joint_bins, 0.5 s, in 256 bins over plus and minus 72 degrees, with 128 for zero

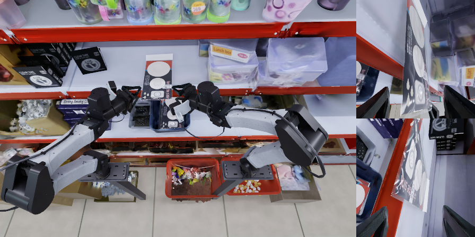R joints 45 77 35 23 -5 -88, 282 -12 380, 61 73 -32, 26 20 95, 61. L joints -19 52 21 13 17 -71, 289 160 378, 77 -57 -30, 10 -36 93, 62. Camera -199 -26 1024, 49 1 -87, -1 -100 -2

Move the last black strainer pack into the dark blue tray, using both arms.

121 141 113 168 112 130 160 132 129 110 154 134 101 162
